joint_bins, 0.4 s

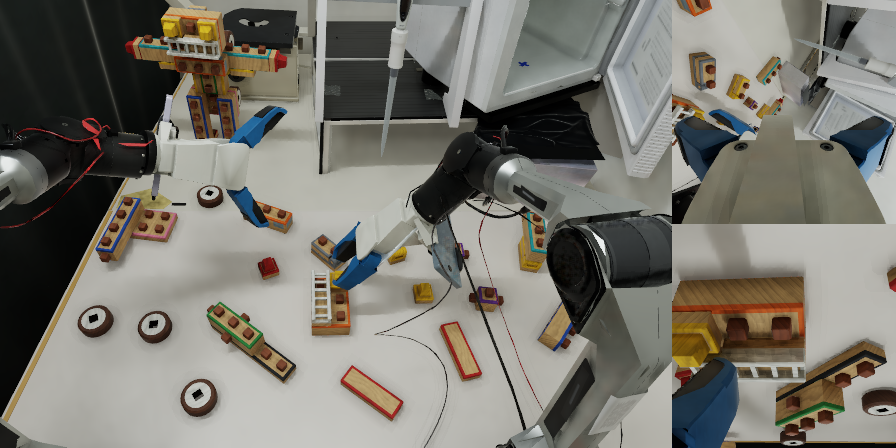R joints 9 100 -68 33 65 -136, 318 -69 74, 1 52 -85, -100 2 0, 41. L joints -4 97 -71 -67 56 118, 405 34 217, 39 -82 -43, 56 -16 81, 47. Camera -136 -16 705, 66 -5 -75, -3 -100 5

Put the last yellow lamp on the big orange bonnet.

120 126 121 122 133 182 76 128 128 128 128 128 128 85
